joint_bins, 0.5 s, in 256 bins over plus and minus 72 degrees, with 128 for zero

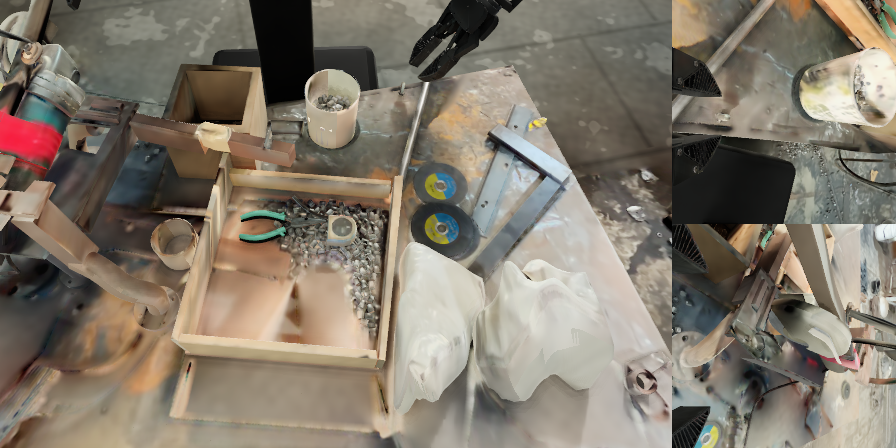R joints 62 -9 -46 -160 -29 41 29, 274 -329 243, 79 23 -56, 28 -96 2, 108. L joints 64 49 25 -121 5 1 -49, 177 291 61, 22 -61 -76, -94 -34 0, 37. Camera 861 120 747, -45 1 -89, 1 100 0

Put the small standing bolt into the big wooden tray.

128 128 128 128 128 128 128 255 113 131 108 133 124 133 136 85
